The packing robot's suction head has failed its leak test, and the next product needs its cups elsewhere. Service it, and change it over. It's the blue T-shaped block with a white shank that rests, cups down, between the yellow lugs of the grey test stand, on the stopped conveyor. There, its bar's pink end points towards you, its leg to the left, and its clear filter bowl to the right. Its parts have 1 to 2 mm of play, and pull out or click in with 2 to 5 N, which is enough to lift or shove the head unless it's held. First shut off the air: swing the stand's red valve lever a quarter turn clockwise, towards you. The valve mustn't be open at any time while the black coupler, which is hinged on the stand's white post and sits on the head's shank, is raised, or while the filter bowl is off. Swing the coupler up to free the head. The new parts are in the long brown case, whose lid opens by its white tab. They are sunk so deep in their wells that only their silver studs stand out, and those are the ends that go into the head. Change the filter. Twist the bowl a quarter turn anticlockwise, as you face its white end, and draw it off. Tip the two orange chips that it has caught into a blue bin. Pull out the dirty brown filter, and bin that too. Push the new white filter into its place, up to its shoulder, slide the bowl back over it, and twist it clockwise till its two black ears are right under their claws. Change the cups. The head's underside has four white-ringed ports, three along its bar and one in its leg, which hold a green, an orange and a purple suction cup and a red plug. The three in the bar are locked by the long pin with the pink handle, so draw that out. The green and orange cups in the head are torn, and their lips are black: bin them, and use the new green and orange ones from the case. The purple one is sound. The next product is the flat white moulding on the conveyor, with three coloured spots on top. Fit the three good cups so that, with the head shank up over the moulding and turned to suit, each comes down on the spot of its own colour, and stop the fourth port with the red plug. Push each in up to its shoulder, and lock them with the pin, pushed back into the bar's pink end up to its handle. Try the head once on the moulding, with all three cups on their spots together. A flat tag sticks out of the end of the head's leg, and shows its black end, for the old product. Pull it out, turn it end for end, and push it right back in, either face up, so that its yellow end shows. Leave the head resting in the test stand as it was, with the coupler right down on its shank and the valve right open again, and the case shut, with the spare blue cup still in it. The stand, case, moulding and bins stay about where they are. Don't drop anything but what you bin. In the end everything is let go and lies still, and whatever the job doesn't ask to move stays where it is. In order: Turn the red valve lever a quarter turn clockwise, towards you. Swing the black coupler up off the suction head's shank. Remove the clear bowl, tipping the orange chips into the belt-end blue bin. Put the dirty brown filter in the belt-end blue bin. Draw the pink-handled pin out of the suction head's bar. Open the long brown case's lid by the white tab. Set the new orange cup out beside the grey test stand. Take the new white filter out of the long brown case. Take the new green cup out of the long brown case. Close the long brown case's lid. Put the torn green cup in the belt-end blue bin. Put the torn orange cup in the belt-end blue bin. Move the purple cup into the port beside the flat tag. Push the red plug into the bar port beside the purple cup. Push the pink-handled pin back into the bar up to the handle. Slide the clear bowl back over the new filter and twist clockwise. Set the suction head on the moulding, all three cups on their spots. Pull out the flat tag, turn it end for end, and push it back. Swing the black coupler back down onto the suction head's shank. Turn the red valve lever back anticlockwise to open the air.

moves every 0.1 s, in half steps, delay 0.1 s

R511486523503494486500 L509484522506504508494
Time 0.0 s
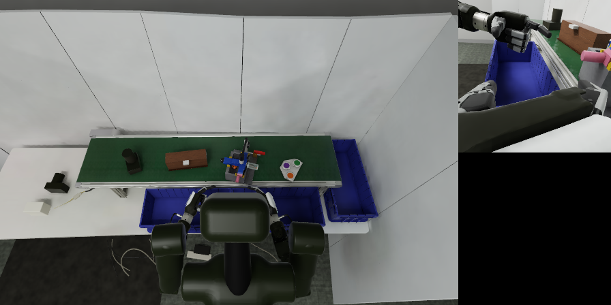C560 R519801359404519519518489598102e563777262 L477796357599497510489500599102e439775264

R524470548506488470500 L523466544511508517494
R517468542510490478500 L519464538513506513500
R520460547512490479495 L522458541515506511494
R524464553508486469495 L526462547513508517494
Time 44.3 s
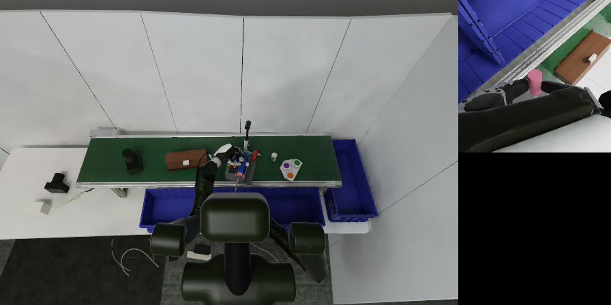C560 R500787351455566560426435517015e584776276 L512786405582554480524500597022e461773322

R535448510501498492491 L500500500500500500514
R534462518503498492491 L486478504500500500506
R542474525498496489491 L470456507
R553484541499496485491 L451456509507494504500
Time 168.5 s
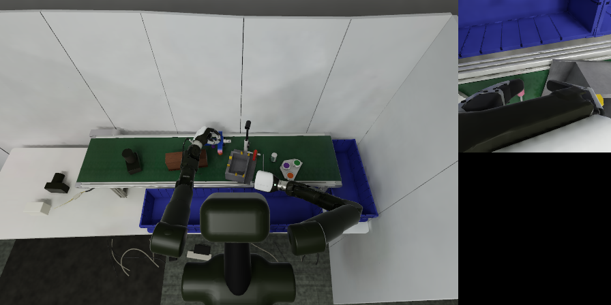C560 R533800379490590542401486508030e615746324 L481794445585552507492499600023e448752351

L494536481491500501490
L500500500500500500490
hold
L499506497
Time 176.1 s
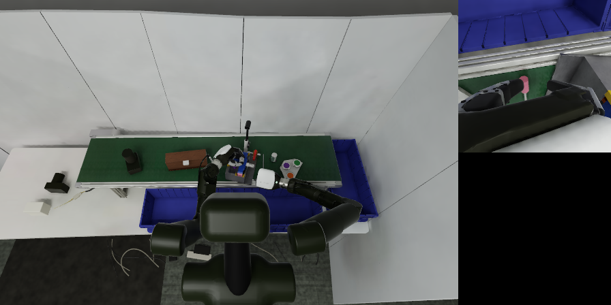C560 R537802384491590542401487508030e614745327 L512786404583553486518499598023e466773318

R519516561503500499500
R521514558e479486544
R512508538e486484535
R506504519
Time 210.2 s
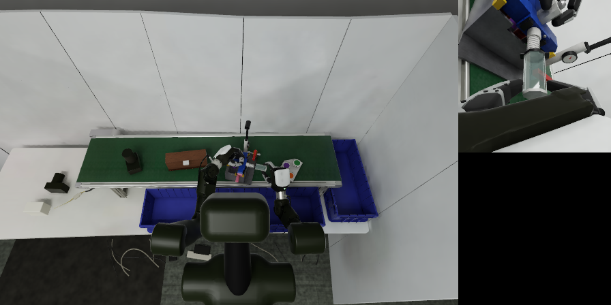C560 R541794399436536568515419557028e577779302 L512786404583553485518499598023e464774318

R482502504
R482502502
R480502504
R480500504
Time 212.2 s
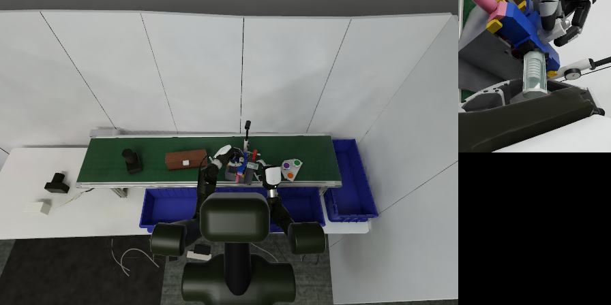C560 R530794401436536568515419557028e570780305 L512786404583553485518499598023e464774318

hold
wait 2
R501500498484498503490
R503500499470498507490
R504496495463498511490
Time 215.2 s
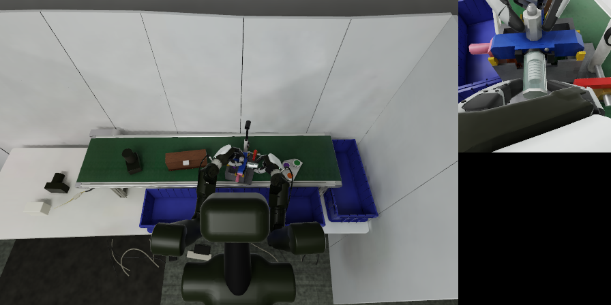C560 R530795402422561513524510597028e547780307 L512786404583553485518499598023e464774318

hold
R501502498500500500531
R501502498500500500531
R500500500500500500518
R500500500500500500506
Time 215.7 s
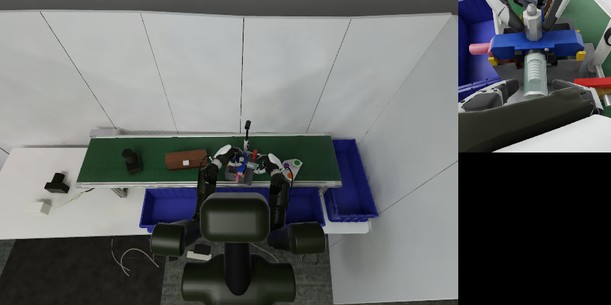C560 R530795402422561513524510597044e547780307 L512786404583553485518499598023e464774318

hold
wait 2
R525498496
R548500489
R559496488503498499500
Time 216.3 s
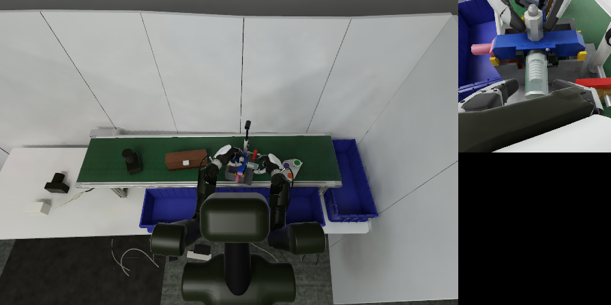C560 R531794401421560512523510597045e548780307 L512786404583553485518499598023e464774318

R558494486e507500498
R530478493507488498500e496498511 L500500500500500500526
R505462504513480500500 L500500500500500500526
R486450510515472499500 L486480504498500499513
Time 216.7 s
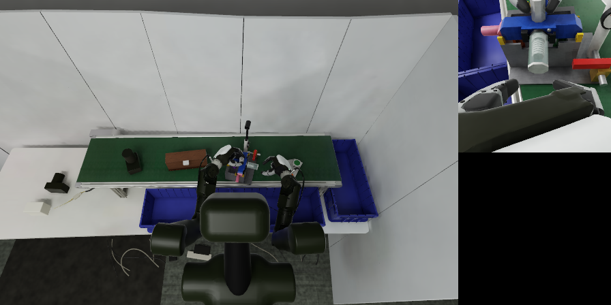C560 R540793399421561509518508598045e552780307 L512786404583553485518499598028e464774318

R478446514516470495500 L473456506501500498505
R474450514516468495500 L458450511
R468452514516466495500 L448452516504500499505
R470460515513466494500 L437470517502502501505
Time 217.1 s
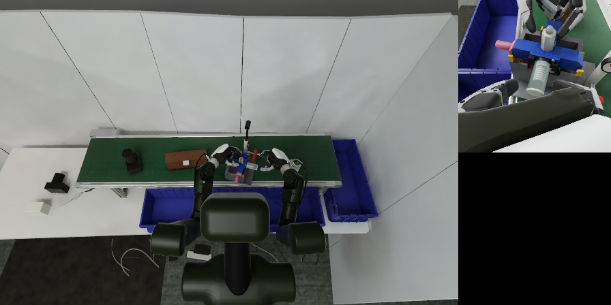C560 R534782401421561499496497600045e557779313 L507782404583553483519502598035e461774320

R467464516510466491500 L429482516502504501505
R460470518508464488500 L423490516504504501506
R456470519508462488500e557466564 L423492516504504501505e454492518
R470482513504476493500e557474543 L452494511502502501505e477494513
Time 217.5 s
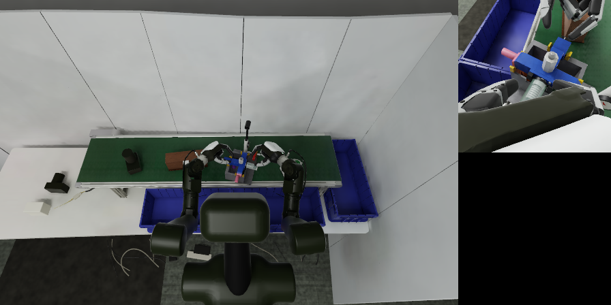C560 R526776403426565484472491595045e563775323 L494780405583553480522502598037e452773323

R482496515502484488496 L460490512502502501506
R477504511498484489500 L461490510504506499505
R473502510499484491500 L459490509504504501500
R480496508502488494500e527478526 L467492510
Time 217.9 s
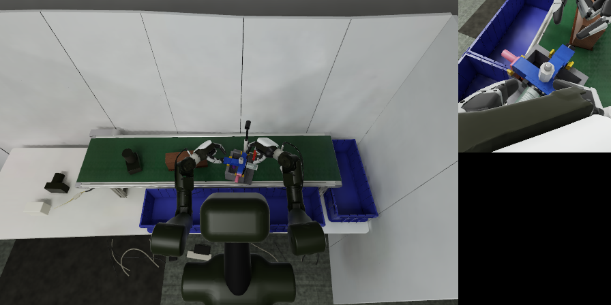C560 R521775405433570475459493591045e569771330 L486780407582553478524502597038e447772324

R481502506498490493500e530478523 L487490506
R487512508497492490500 L499488504
R483510507498494493500 L503488503e486496504
R485506507498494495500 L503490503e484496505
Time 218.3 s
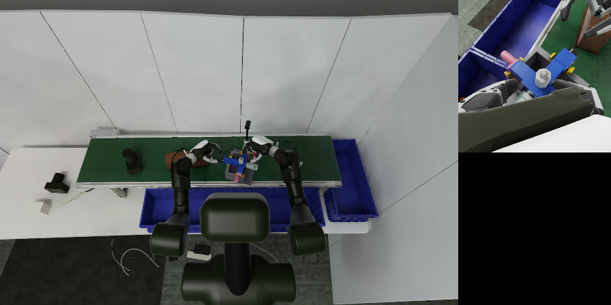C560 R518776406438573470453496588045e572767335 L483780407582554479524502597038e444771325

R485504507498494495500e513484519 L501492504
R485504507500496494500e514482520 L501492504
R487506506500496494500 L501492503
R492506504499496496500 L501494503
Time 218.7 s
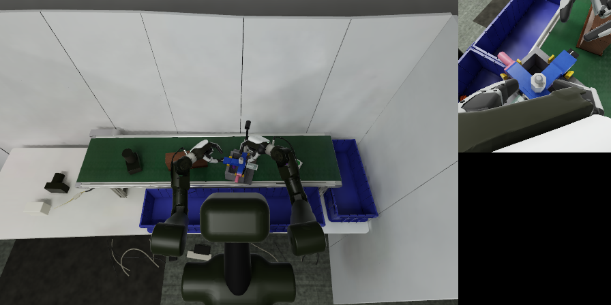C560 R514777407442574467450499586045e573765338 L483780407581554479524502597038e442771325

R495502502
hold
hold
hold
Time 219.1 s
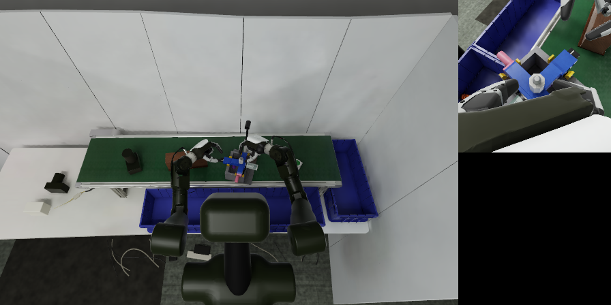C560 R514778407443575466449500586045e573764339 L483779407582554479524501597038e442771325

R494512500
R488524498
R491522497
R491520495499502497500
R493520496
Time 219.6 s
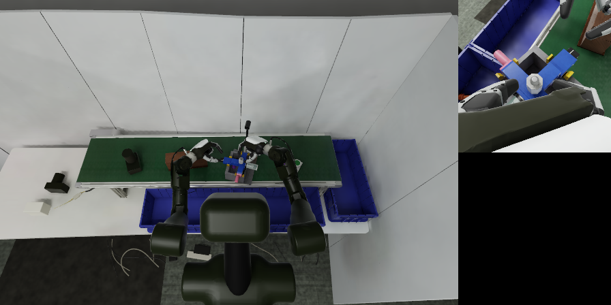C560 R512780408444575466449500586045e572765338 L483779407582554479524501597038e442771325

R491518495
R493518496
R496514499
R498514499
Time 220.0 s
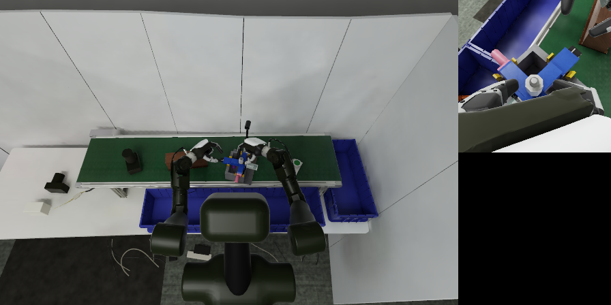C560 R511783407444576467449500586045e571766337 L483779407582554479524501597038e442771325

R498516499
R500516500
R501512498e508500496
R500506500
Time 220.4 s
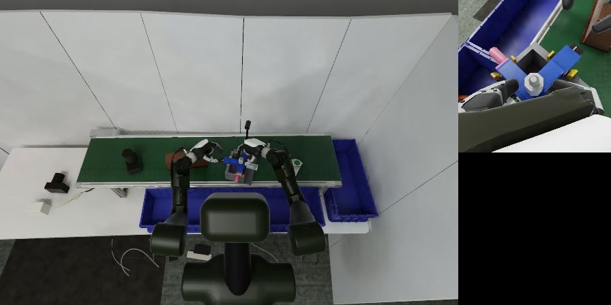C560 R511785407444576467449500586045e571766337 L483779407582554479524501597038e442771325

R499502497500500500460
R502500501500502500460
R502500501500502500485
R502500501500502500485
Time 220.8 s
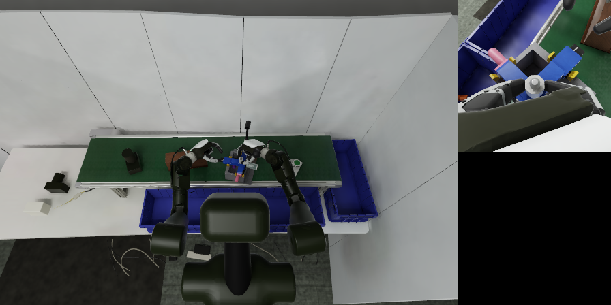C560 R510786407444576467449500586022e571766337 L483779407582554479524501597038e442771325

R502500501500500500485
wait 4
R499488504
R497476508
R497456503
R495434502
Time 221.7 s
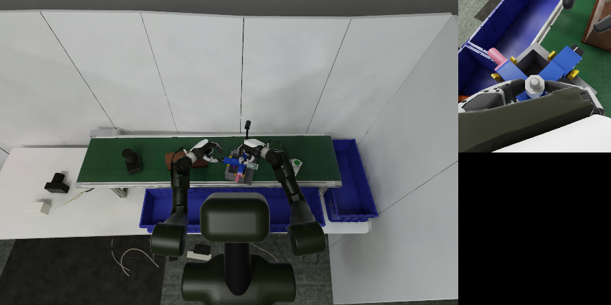C560 R511785407445576466450502586022e572766338 L483779407582554479524501597039e442771325

R495412502
R494402506505500504490
R494432506507500504490
R494464506508498503490
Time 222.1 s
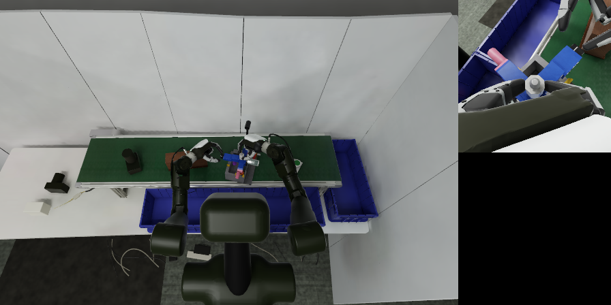C560 R511773406445576465450503586022e572763341 L483779408582554479524501597039e442771325

R496486501
R496488501
R496488501
R495488502
R496490501
R496490501
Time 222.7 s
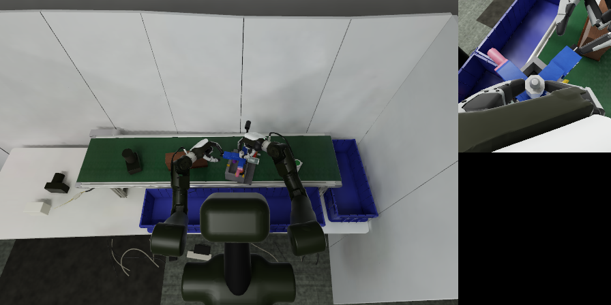C560 R511771407445576466449502586022e573762342 L483778408582554479524500597039e442771326

R497494501
R497494501
R499496502
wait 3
L498480499
L496458499
L472454497
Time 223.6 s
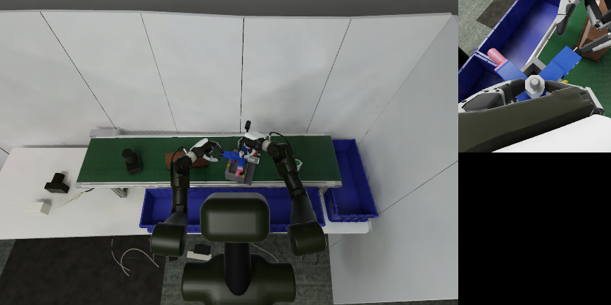C560 R511770407444576466449501586022e573762343 L483777407582553479524502597039e441770326

L450458498
R530508498498504499490 L436466501
R562506498498508499490 L436472501
R566506499498508499490 L451478500e445486500
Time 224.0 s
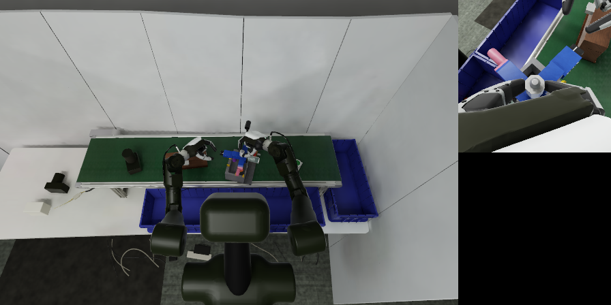C560 R513769407443575468450499587022e574761342 L474772406582553478524503597039e436769327

R571508501497508497490e556492483 L475484500e456488498
R573506495497508497490e561490481 L491494501
R566506499499508497490 L500496500
R571508501499510497490 L504494499
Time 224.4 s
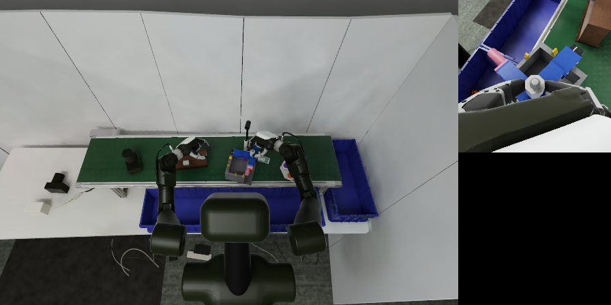C560 R526768407442576470454500589022e584760339 L468770407581555479524502597039e429767327

R574508500498510499490 L504492499
R570508499498508499490 L504492499
R574512500498510499490e553486476 L502496501e485496499
R578514501498510499490e556484473 L502496501e484494499
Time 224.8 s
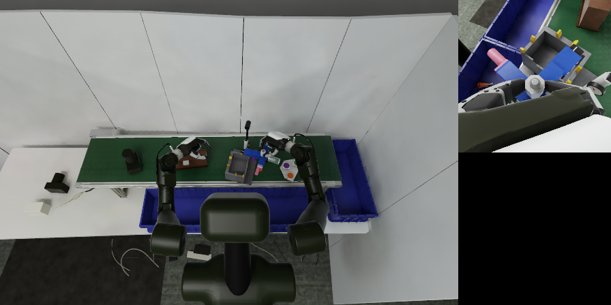C560 R538768408439575473459500591022e591759335 L469769407582554479524501597039e429767327

R572518499498508495490
R570524499497508497490
R572524499498508499490
R564524499498508499490
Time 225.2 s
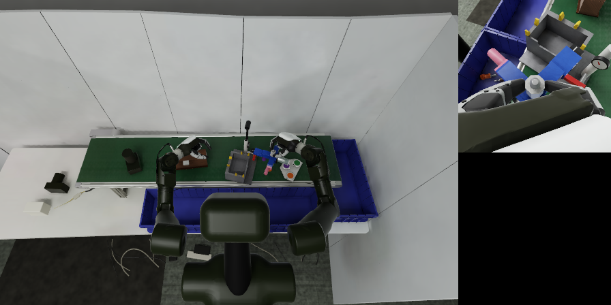C560 R551771408439575476464500593022e599757331 L469769407582554479524501597039e427767327

R566528499496510499490
R566532497498508499490e532490473
R556530498498508499490e529490478
R560538497496508499490
